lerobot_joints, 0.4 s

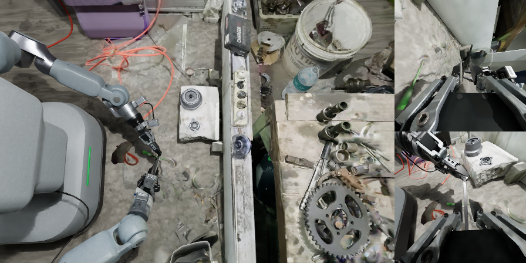R joints -68 55 0 98 5 -18 -46, 307 -16 161, 15 76 -64, 95 -29 -13, 18. L joints 86 -59 -12 -94 -78 27 21, 329 44 181, 53 -78 -33, 0 -39 92, 21. Camera 491 -115 1185, 1 24 -97, 100 -5 -1
{"right_j1.pos": -68.4, "right_j2.pos": 54.8, "right_j3.pos": -0.1, "right_j4.pos": 98.2, "right_j5.pos": 5.4, "right_j6.pos": -18.0, "right_j7.pos": -46.4, "right_grip.pos": 18, "left_j1.pos": 85.8, "left_j2.pos": -59.3, "left_j3.pos": -11.8, "left_j4.pos": -94.1, "left_j5.pos": -78.1, "left_j6.pos": 27.0, "left_j7.pos": 20.8, "left_grip.pos": 20}

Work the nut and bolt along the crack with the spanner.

{"right_j1.pos": -68.4, "right_j2.pos": 54.8, "right_j3.pos": 0.0, "right_j4.pos": 98.3, "right_j5.pos": 5.5, "right_j6.pos": -18.0, "right_j7.pos": -46.4, "right_grip.pos": 0, "left_j1.pos": 85.3, "left_j2.pos": -58.6, "left_j3.pos": -10.7, "left_j4.pos": -94.1, "left_j5.pos": -78.9, "left_j6.pos": 26.3, "left_j7.pos": 20.2, "left_grip.pos": 0}
